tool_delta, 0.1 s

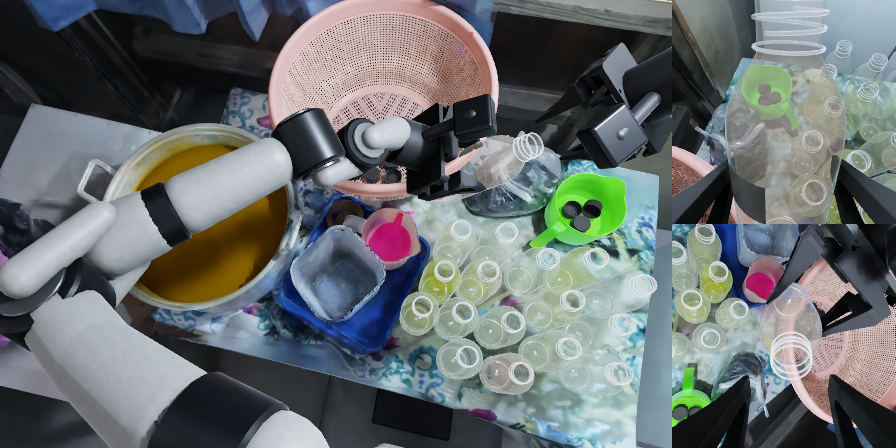R 202 500 262, -58 82 2, -56 -41 72, 48. L 126 591 269, 81 59 -3, -4 0 -100, 60. Camera 919, -10 95 31, 99 10 0

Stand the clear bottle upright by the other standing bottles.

R499498502500500501501 L501500500500501500495
